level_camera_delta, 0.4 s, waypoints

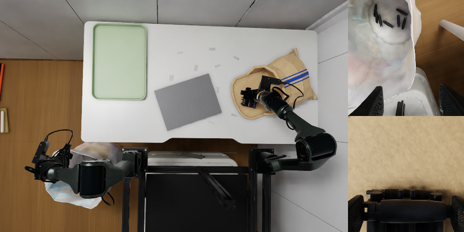R 454 1070 149, 6 97 25, 98 -1 -20, 71. L -412 1014 -161, -8 100 -4, 35 7 94, 44. Camera 1116, 6 100 4, 100 -6 0

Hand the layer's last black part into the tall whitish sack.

R438440494489511515459 L570477614519527482501
